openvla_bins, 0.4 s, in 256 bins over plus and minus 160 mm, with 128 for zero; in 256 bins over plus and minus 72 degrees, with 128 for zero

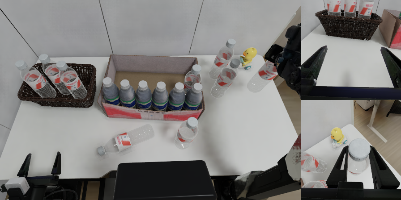R 453 -154 596, 51 -38 77, 80 53 -27, 32. L -349 185 580, -5 -86 51, 100 -7 -2, 92. Camera 708, 0 -49 -87

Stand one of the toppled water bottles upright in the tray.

86 131 87 123 118 111 0 128 128 128 128 128 128 255
